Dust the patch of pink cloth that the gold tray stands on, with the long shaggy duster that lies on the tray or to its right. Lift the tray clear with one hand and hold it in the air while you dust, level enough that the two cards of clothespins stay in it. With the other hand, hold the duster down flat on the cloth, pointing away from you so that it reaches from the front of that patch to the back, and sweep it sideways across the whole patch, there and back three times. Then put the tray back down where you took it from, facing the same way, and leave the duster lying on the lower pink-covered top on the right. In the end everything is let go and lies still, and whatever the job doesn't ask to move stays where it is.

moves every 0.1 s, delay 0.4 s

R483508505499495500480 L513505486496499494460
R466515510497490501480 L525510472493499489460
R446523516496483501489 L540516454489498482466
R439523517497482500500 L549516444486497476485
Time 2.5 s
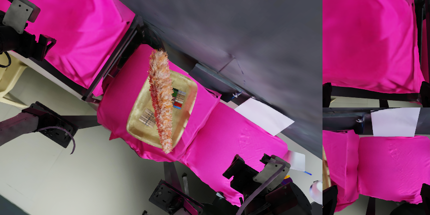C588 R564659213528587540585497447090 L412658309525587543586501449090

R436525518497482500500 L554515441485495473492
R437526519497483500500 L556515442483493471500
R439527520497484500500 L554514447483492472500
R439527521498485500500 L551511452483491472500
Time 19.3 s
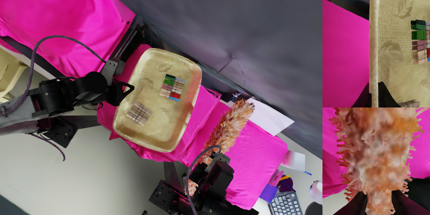C588 R541705202517596520584497446021 L473674274569570520572439466005

R470518530499499501490 L445476527500509494496
R468525535499501501490 L448479527501511492496
R474530535500504500490 L452482527502513491496
R480534532501506500490 L454485529502514491496
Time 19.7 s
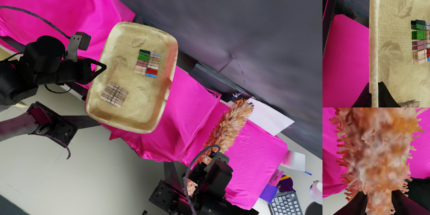C588 R538706204516597521586497450021 L451664289565572524576440474005

R489536525502507499490 L460486528502515490496
R493536520502506498490 L463485525503514490496
R498525512502505498490 L472484519504513489496
R501515507502504498490 L478484514504512488496
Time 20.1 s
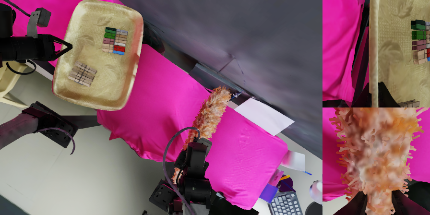C588 R527712213512597519589498454021 L430662301563573526577441479005

R503507503502503498490 L490492506504511491496
R503507499500502498490 L499501502503509494496
R503508496498502498490 L507500497503507494496
R502508494498502498490 L510497497501505493496
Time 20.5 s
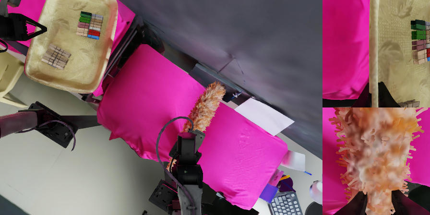C588 R524721219512597520587499451021 L411663314563574523577441476005

R502508494498501498490 L510496496499504493496
R502508494498501498490 L510495497499503493496
R502508494498501498490 L510495497499502492496
R502508494498501498490 L510495497499502492496
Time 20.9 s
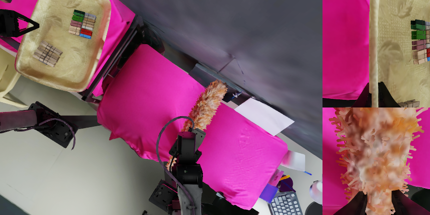C588 R524720220513597521587500450021 L408664316564574522577443470005

R502508494497501498490 L510495497499502492496
R502508494497501498490 L510495497499502492496
R502508494497501498490 L510495497499502492496
R502508494497501498490 L510495497499502492496
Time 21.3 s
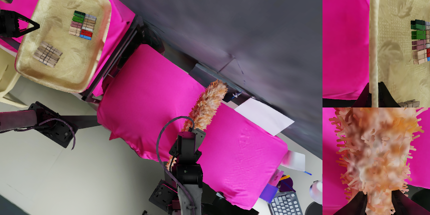C588 R524720221513597521586500450021 L408664316564574522576443469005

R502508494497501498490 L510495497499502492496
R502508494498501498490 L510494497499502492496
R502506495 L509494498499502493496
R501503497 L508494498499502494496
L507495498499501495496
L507495499500501495496
L507495499500501495496
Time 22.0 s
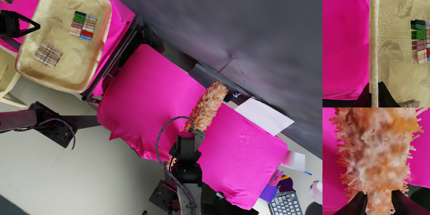C588 R525722219514597519586498449021 L408664315565573521575442469005

L507495499499501495496
L507495498499501495496
L507495498499501495496
L507495498499501495496
L507495498499501495496
L507495498499501495496
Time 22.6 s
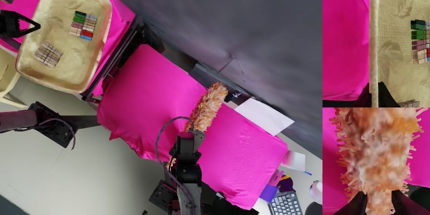C588 R525722219515597519586497449021 L408664315565573521575442469005

L507495498499501495496
R500511500 L507495499499501495496
R500523500 L506496499499501495496
R500527500 L504497500500501497496
R500524503 L502498500
R488514512 L502499500
R476510514 L502499500
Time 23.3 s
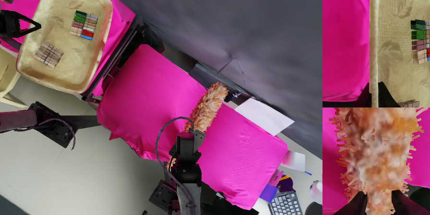C588 R525724219515597519586497449021 L409663315567571521574441468005

R454507526497499503490 L502499500
R436506536497499505490 L502499500
R421507544496500506490 L502499500
R417507545496503505490
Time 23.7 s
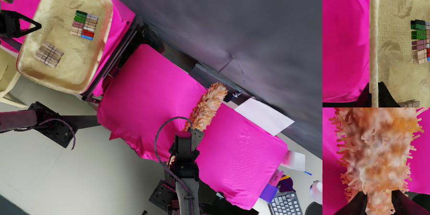C588 R524730222520596522585494448021 L410663315567571521573440468005

R417508546496505505490
R419509544496506504490
R425509540495506503490
R431510537494506501490
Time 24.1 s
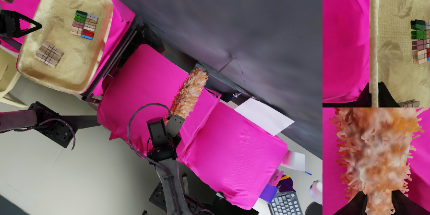C588 R505729235518595523588495453021 L410663315568570521573439468005

R447510526493505500490
R462511516493504499490
R501511489492503498490
R530512471492503497490
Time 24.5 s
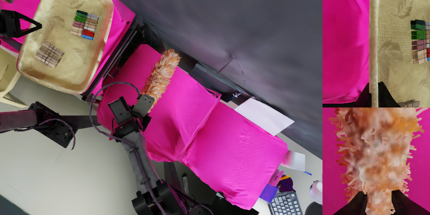C588 R473729256514596526588500452021 L410663315569570521572439467005

R563511449492502497490
R587509434491501497490
R602510427491500497490
R604510428492499497490
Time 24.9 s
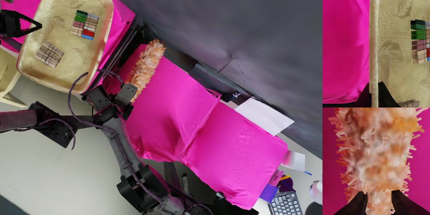C588 R464729262512595528587504451021 L410663315569570520572439468005

R596509430493497498490
R589509432493495499490
R573508441493493499490
R557508450493492499490
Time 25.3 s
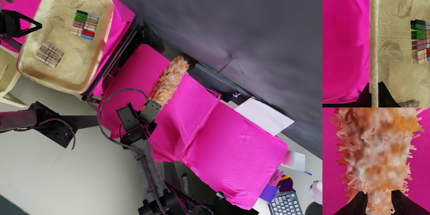C588 R490729244514596525584502446020 L410663315569570520572439467005

R513508479493491500490
R478508501493491500490
R442507527494492501490
R419506544495496503490
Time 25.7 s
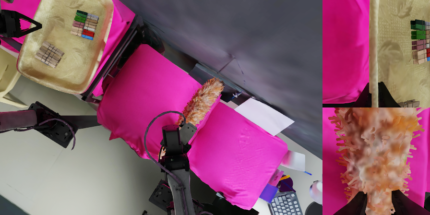C588 R522729224517596524582500443021 L410663315569570520572439467005

R407506553495500505490
R405507555496504505490
R408508552496506504490
R413509548495506502490
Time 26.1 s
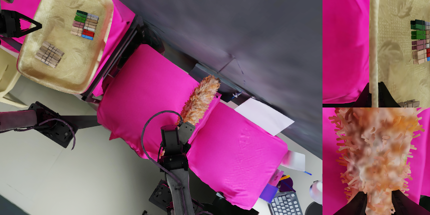C588 R511729231519595523588494452021 L410663315569570520572439467005

R431509536494506501490
R448510526493506500490
R493511496492505498490
R527511474492504497490
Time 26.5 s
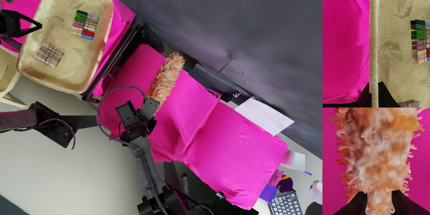C588 R477729254514596526588499453021 L410663315569570520572439467005

R564511449492503497490
R588509433490502496490
R602510427491501496490
R603510429492499497490
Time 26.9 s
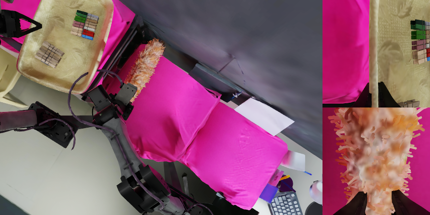C588 R464730262511595528587504451021 L410663315569570520572439467005

R596509429493498499490
R591508431493496499490
R572508441493494499490
R556507451493492499490
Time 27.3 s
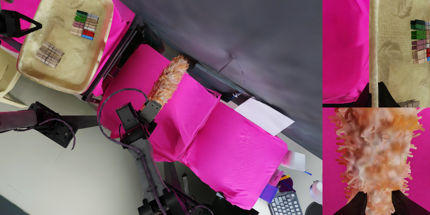C588 R489729245515596525585501447021 L410663315569570520572439467005

R512507479493490500490
R478507502494491501490
R441507528494492502490
R420505545495496504490
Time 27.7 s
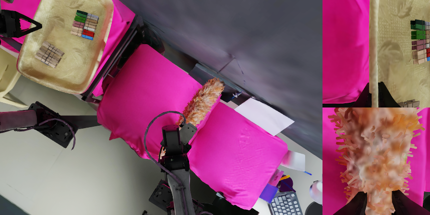C588 R522729224517596523582499442021 L410663315569570520572439467005

R407506554496500505490
R404507554496504504490
R408508551495506503490
R413508548494506502490
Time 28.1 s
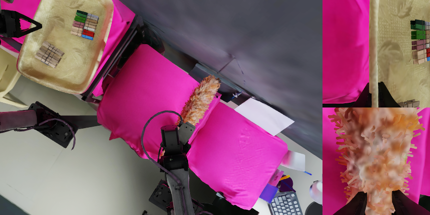C588 R514729229519595523587495450021 L410663315569570520572439467005

R433509536494506501490
R449510525493505499490
R488510498492505498490
R517511480492504497490
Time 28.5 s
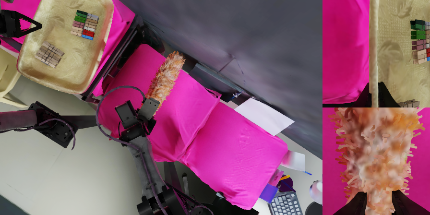C588 R477729254514596526588500453021 L410663315569570520572439467005

R549511459492503497490
R569509445491502497490
R586509437490501496490
R590509437491500496490
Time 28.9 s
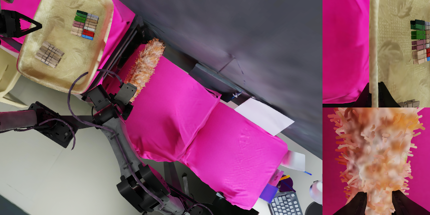C588 R463730263512595528587503451021 L410663315569570520572439467005

R587509437493499498490
R584508436493497499490
R578508439493496499490
R572507442493494499490
